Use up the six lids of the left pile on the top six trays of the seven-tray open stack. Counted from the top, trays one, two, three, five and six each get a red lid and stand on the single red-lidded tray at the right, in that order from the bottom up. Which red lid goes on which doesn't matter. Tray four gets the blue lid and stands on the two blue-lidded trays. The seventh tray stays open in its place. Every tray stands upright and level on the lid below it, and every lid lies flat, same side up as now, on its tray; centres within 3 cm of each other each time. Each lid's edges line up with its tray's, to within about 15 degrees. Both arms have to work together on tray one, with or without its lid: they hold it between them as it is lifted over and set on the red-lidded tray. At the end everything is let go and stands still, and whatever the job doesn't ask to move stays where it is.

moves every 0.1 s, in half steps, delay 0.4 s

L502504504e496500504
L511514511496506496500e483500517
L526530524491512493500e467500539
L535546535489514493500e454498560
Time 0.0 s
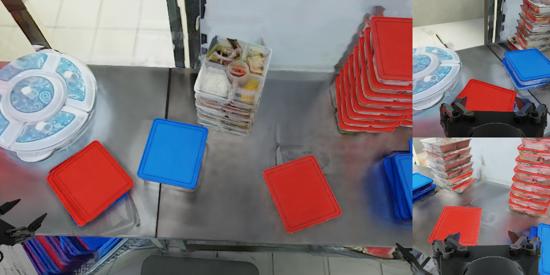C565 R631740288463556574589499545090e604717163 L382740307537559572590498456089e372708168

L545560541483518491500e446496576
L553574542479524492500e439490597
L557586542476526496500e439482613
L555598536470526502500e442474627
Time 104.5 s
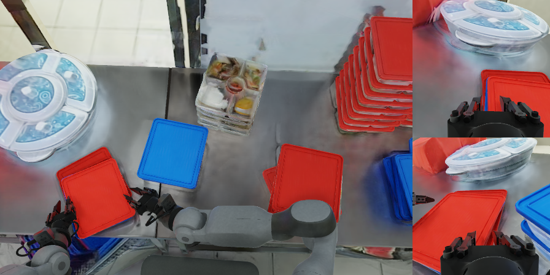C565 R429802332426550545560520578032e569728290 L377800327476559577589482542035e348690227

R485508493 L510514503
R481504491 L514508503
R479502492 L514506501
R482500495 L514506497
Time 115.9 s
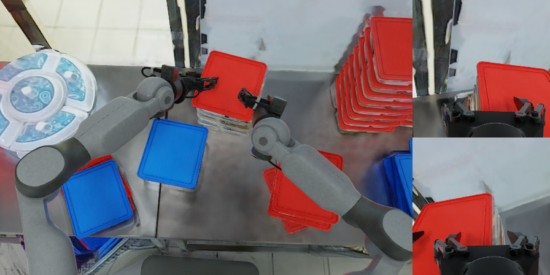C565 R538751405499560580594528481087e602703279 L500752420549560564587473459085e407685308

R496500520499508512500 L485508487492512495500e498490498
R498502524499510514500 L490506479491516491500e500488500
R500498522501508510500 L487504489494510494500
R496502520499506510500e487496511 L487504487494512494500
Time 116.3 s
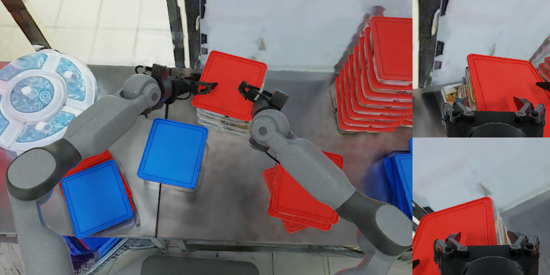C565 R537752410499560580590536474087e598705282 L500751415561559553578463450085e403685306

R496500526499510514500 L490502481491516491500
R502496524501508510500 L487506489493510492500
R497508510 L490518499
R498520502 L494526502e512494505
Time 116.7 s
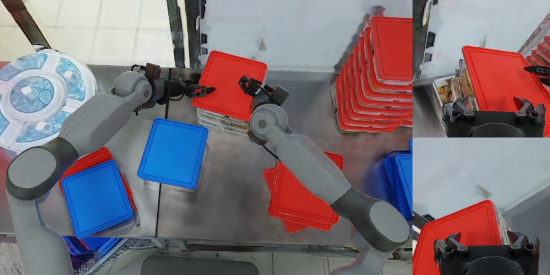C565 R537752414499560580585543469087e596706284 L500752410570558542570456444085e403684306

R492520501 L502526500e516490505
R486514503 L506518498
R482508503500500500485 L512506499500500500486
R480506502500500500485 L516504499500500500486
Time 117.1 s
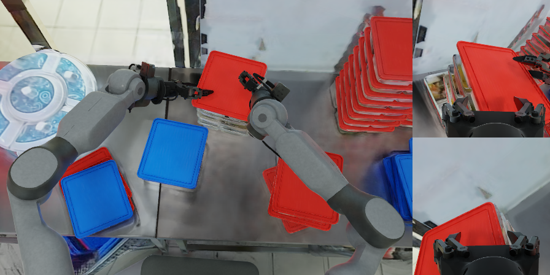C565 R537753418498560580581548466087e594706285 L499753407575556535564451441085e404685307

R480502498498500500480 L518504501500500500480
R474500498498498500488 L516502503500500500488
R468496498500496502486 L522502498500500500485e521488506
R462496497500496502487 L528500496500500500486e523486506
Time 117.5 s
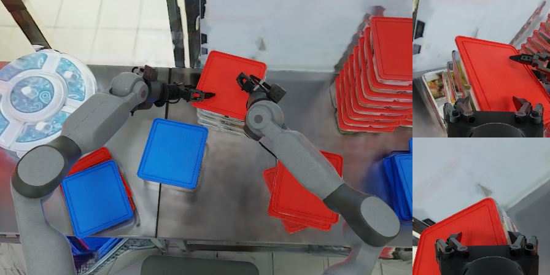C565 R535756419499560580581548465079e592707286 L501756407575556535564451441078e406684307

R460486495500494502485 L525492492500504500484
R457478493500492502490 L523482488
R465446485500492502490 L531450480
R472416478500492502490 L538418473
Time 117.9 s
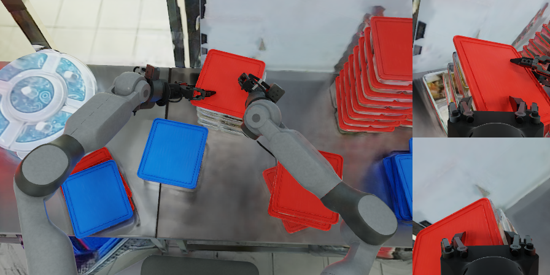C565 R536756419502561580580547463070e591707287 L501756409574556537566451442070e408683308

R489408465502490504490 L555408456502502496490
R500420450504490504490 L567420439e485438483
R511436439502492504488 L580432424502506494486e491440485
R509440437500490504488 L580434422502506494486
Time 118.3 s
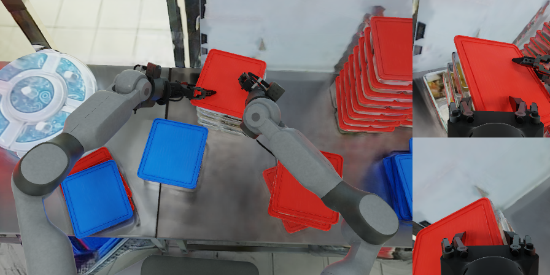C565 R537752417503562579580545461069e592705286 L502752407573558536567452443069e408679307

R491458461502490504488 L562452443500506494487
R473476484502492504490 L542470469500506494490
R461490493502492504490 L531482480500506494490
R460490495502492504490 L531482482500506494490
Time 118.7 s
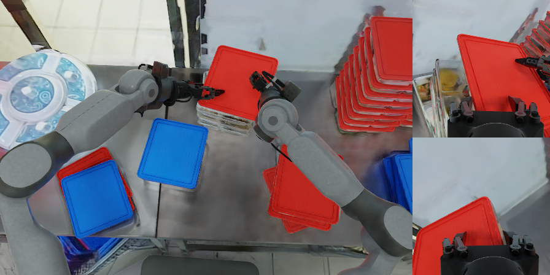C565 R544739408502561579581546462067e600701281 L509740399571559538568453444067e404669304

R460490495502492504490 L531482482500506494490
R460490495502492504490 L531482482500506494490
R460490495500492504490 L531482482500506494490
R460490495500490502490 L531482482500506494490
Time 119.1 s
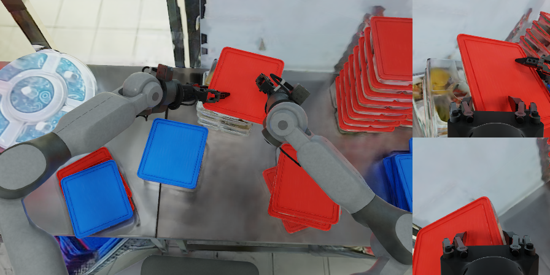C565 R547736405502561579581546463066e604700277 L511737396572558538568453444067e403666303

R460488497502490502490 L531482484502506494490
R460490497502492504490 L531482484502506494490
R460490495502492504490 L531482482500506494490
R460492495500492504490 L531482482500506494490
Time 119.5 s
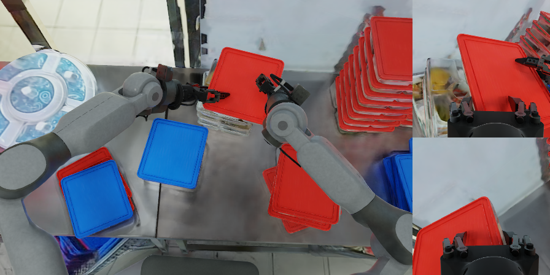C565 R547736405502561579581546463066e604700277 L511737395571559538568453444066e403666303

R460492495500492504490 L531482482500504494490
R460490495500492504490 L531482482500504494490
R460490497502492504490 L531482484500506494490
R460490497502492504490 L531480484502506494490
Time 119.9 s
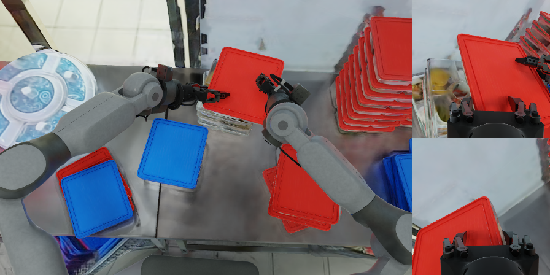C565 R547736405502561579581546463066e604700277 L511737396572558538568453444066e403666303

R460490497502492504490 L531480484502506494490
R460490497502492504490 L531482484500506494490
R460490495500492504490 L531482484500506494490
R467492487500490504490 L538484475500506494490
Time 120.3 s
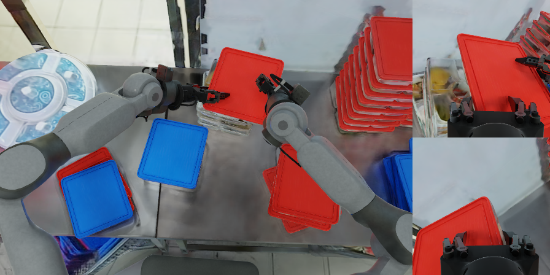C565 R547736405502561579581546463066e604700277 L511738395571559538568453444066e403666303

R474494478502490502490 L547486464502504494490
R478496474502490502490 L551488460502504494490
R476498472502490504490 L549488458500506494490
R472498476500490504490 L545486462500506494490
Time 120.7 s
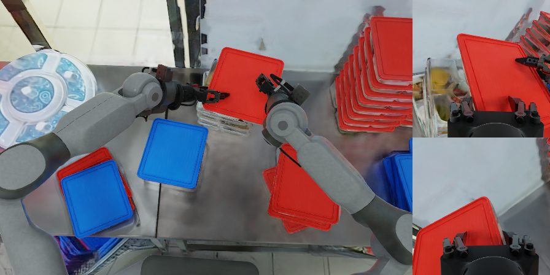C565 R547736405501561579581546463066e605700277 L511738395572559538568453444066e403666303

R472496476500492504490 L545486462500504494490
R474496474502492504490 L547484460502504494490e510486499
R476498472502490504490 L549486458502506494490e512486501
R476500472500490504490 L551488458500506496490
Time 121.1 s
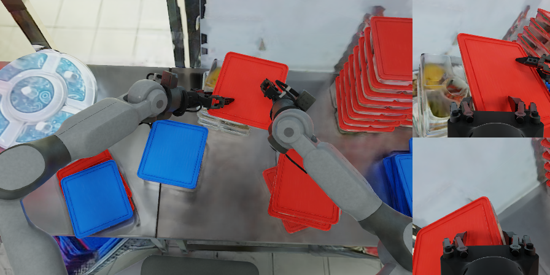C565 R550737401501561579581545463065e608700273 L515739391571558539568453444066e403666303

R474500474500490504490 L549486462500506496490
R474498474500490504490 L547486462502506496490
R474498472500490504490 L549486460502506494490
R476500472500490504490 L551488458502506494490
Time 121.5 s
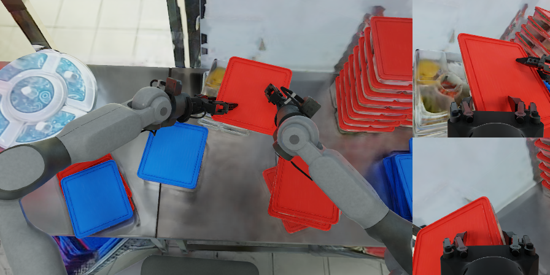C565 R553738397501561579581546464065e611700269 L518740387571558539569453445066e403664303

R476500472502490504490 L551486458500504494490
R474498474500490504490 L547486460500506494490
R474498474500490504490 L549484462502506494490
R474498474502490504490 L549484460502506496490
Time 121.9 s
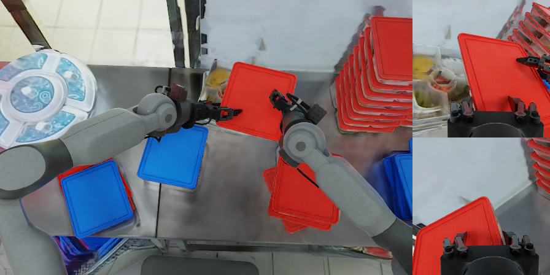C565 R557739393501561579581545464065e614700264 L521741383571558539569453445065e403664303

R476502472500490504490 L551486458502506496490
R476500472500490504490 L551486458502506494490
R472498474500490504490 L547484460502506494490
R472500474500490504490 L547486460500504494490
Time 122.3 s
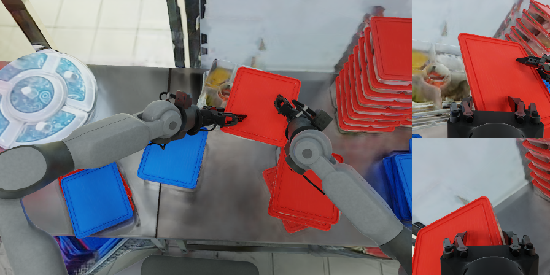C565 R560740389501561579581546464064e617700259 L524742379571558540569453445065e404664303

R474500472500490504490 L549486458500504494490
R476502470500490504490 L551486458502506494490
R474502472500490506490 L551486458502506494490
R470500474500490506490 L547486460502506496490
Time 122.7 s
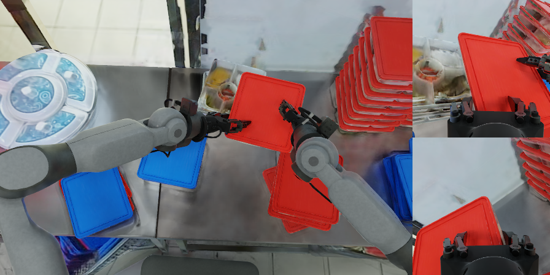C565 R563741385500561579582545464064e620700254 L527744374571558540570453446065e405664303

R470500474500490504490 L547484460500506494490
R472498472502490504490 L547484458500506494490
R472500472502488504490 L549486458502506494490
R474502472500488504490 L551486456502504494490
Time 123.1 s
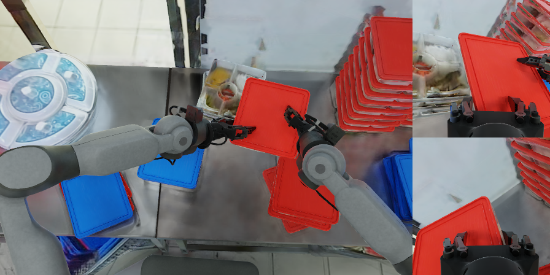C565 R567743381500561579582546465064e622699249 L531745370570558541570453446065e406664304

R470502474500490504490 L547486460500504494490
R470502472500490504490 L545486460500506494490
R470502472500488504490 L547486458502506494490e511512507
R470502470500488504490 L549486456502506496490e511514507
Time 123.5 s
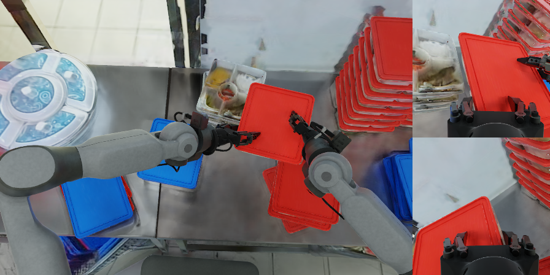C565 R570743377500561579582546465064e624698243 L534746366570558541570453447065e408664304

R470502470500490504490 L547486456502506496490
R468502474500490504490 L545484460502506494490
R468502474500488506490 L545486460502506494490
R468502472500488506490 L547486458502506494490
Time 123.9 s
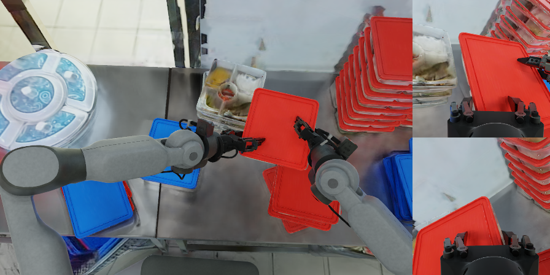C565 R573745373500561579582545466063e626697238 L538747362570558541571453447065e409665305

R470504470500490504490 L547486456500506494490
R468504470500490504490 L547486456500506494490
R466502475500488504490 L543484461502506494490
R466500475500488506490 L545484460502506494490e513516507
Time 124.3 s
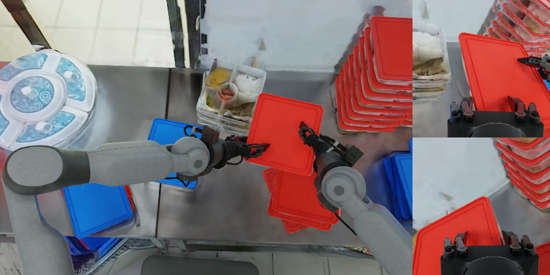C565 R577746369499561579582546466063e627696232 L541748358570558542571453447065e411667306

R468502472500488506490 L545486458502506494490e515518509
R468504470500488504490 L547486456500506494490
R468504470500488504490 L547486456500506496490
R464502475500488504490 L543484461502504494490
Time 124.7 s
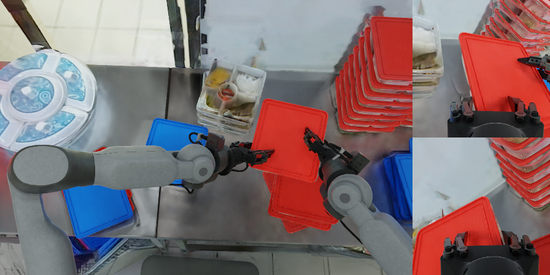C565 R580747364499561579582546466063e628694226 L544750354570558542571453447065e413667307

R464504473500488504490 L543484459502504494490e515518507
R464504471500490506490 L543486459502506494490e515520507
R468504470498490506490 L545484458502506494490
R466504471500488506490 L545484458502506494490
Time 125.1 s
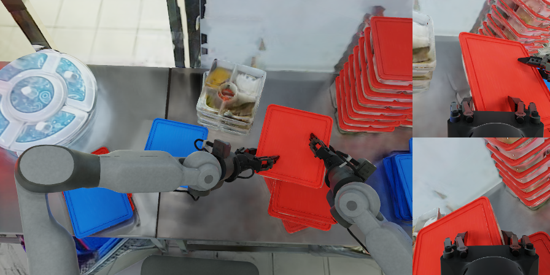C565 R584748360499561580583545467062e629692220 L548751349569558542571453448065e415670308

R464502475500488504490 L543484461502506494490
R464504473498488504490 L541484461502506494490
R464504473500488506490 L543484461502506494490e517524507
R466506471500488506490 L545486458502506496490e517530509
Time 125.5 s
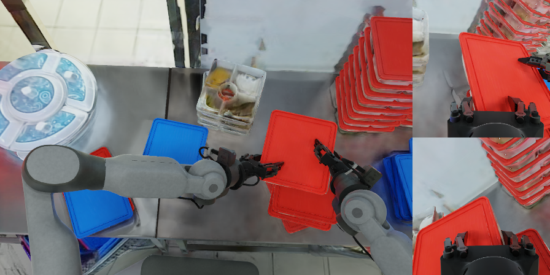C565 R587749356499561580583546467062e629690215 L551752345569558543571453448065e417672309

R466508471498488504490 L545486456500504494490
R462504475498488504490 L541482463502504494490
R460504475500488506490 L539484463502506494490
R462506473500488506490 L541486461502506494490
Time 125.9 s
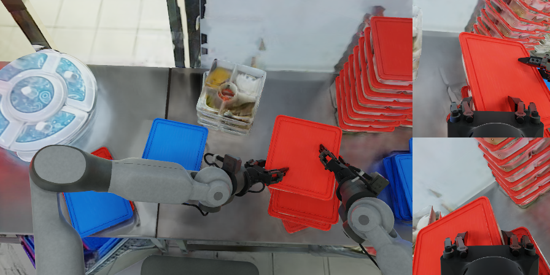C565 R590750352498560580583546467062e628688209 L555753341569558543572453448065e420675310

R464508471498488506490 L543486459502506494490e521528506
R464506471498488506490 L543484459502506494490e521532506
R464506473500488506490 L543486459502506494490
R460514477500490506490 L539492465502504494490
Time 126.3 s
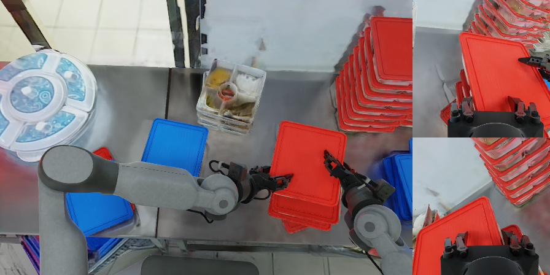C565 R594751348498560580583545468062e628686204 L558754336569558543572453449065e423678311

R456522479498490506490 L536500467502506494490
R454526481498488506490 L534504469502506494490e516538503
R453522486500488506490 L534500473502506494490e512542503
R449518490500490506490 L530496478500506494490
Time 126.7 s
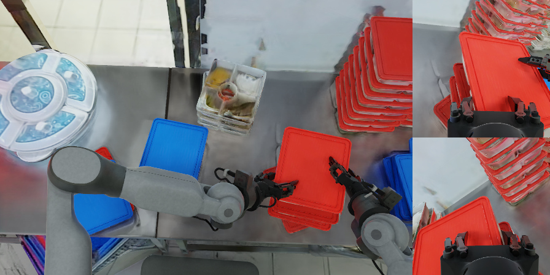C565 R597753343497560580583545468062e627684199 L561756332569558543572453449065e426682312

R445518494498490506490 L527496482502506494490
R444518496498488506504 L523500480502506494490
R444516498499488508500 L519502481500506496490e500532500
R454512500499488508517 L506500477500506496514e488532497
